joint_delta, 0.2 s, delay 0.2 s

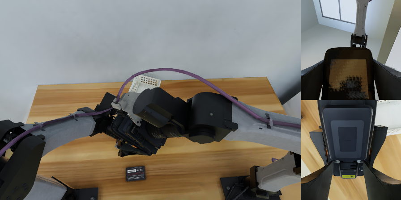R joints 72 96 96 -54 6 10, 140 53 234, 28 52 -80, 87 -49 -1, 49. L joints -32 91 42 -20 82 -113, 134 43 195, -48 -87 -12, 87 -48 -2, 75. Camera -47 72 742, 52 -7 -85, -8 -100 4

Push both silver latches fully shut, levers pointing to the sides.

R502475458514504507501 L500500500500500500459
